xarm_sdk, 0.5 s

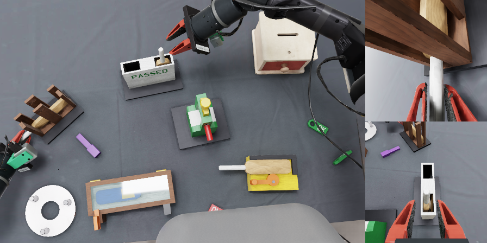R 556 46 224, -6 71 -70, 100 8 0, 32. L 419 494 28, 83 -24 -51, -56 -43 -71, 17. Camera 211 64 921, 22 -3 -98, -12 -99 0
right.set_servo_cartesian([556.2, 46.3, 224.1, 179.9, -45.4, 94.7])
right.set_gripper_position(281)
left.set_servo_cartesian([419.0, 494.0, 28.0, -125.7, -29.3, -86.7])
left.set_gripper_position(146)

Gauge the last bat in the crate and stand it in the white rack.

right.set_servo_cartesian([556.3, 46.6, 224.1, 179.9, -45.4, 94.7])
right.set_gripper_position(283)
left.set_servo_cartesian([421.2, 492.2, 30.0, -125.3, -29.7, -86.9])
left.set_gripper_position(0)
